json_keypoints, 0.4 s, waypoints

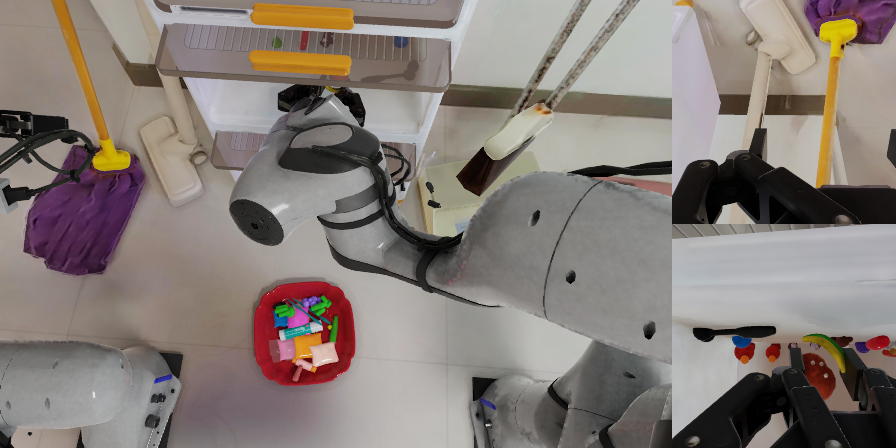R 486 14 356, 88 -18 -44, 19 98 -2, 35. L 350 440 404, 50 1 -86, 0 100 1, 89. Camera 30 -22 969, 33 2 -94, 7 -100 0
{"right": {"points": [380.3, 35.9, 408.8, 480.4, -12.9, 356.2, 490.9, 40.7, 355.1]}, "left": {"points": [289.7, 438.5, 507.9, 349.7, 494.6, 404.9, 350.2, 385.9, 403.3]}}

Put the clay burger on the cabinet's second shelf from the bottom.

{"right": {"points": [391.7, 40.5, 397.4, 496.3, 12.9, 344.3, 499.6, 33.6, 344.2]}}
